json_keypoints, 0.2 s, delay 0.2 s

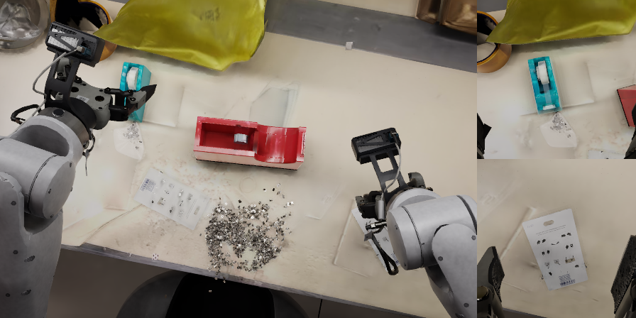R 359 -232 111, 29 0 -96, 42 -90 13, 92. L 452 245 215, 79 -11 -60, -14 -99 -1, 121. Camera 233 4 926, 17 3 -99, 19 -98 0
{"right": {"points": [324.2, -232.0, 225.8, 335.1, -181.6, 103.7, 382.8, -282.5, 118.2]}, "left": {"points": [357.4, 258.0, 287.4, 442.3, 175.5, 214.5, 462.6, 314.6, 216.1]}}

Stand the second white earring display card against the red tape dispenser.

{"right": {"points": [334.0, -234.8, 212.0, 315.4, -198.1, 86.2, 371.2, -293.9, 99.6]}}
